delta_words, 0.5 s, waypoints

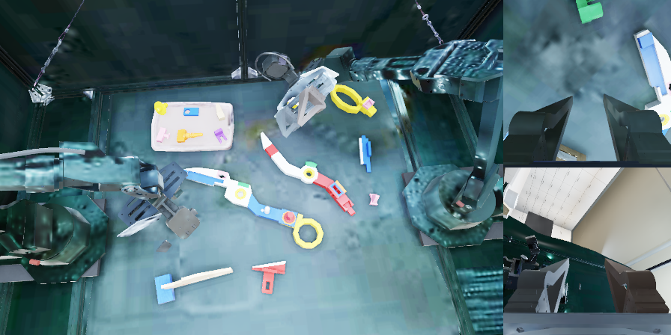R 76 548 305, -39 -32 -86, 53 -84 7, 44. L -198 696 191, 2 100 2, 67 -2 74, 37. Camera 795, -1 93 37, 100 1 0

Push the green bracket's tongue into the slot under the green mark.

R right 0 tipaway 0 L left 55 down 13 away 11 cw 56 tipleft 1 open 1
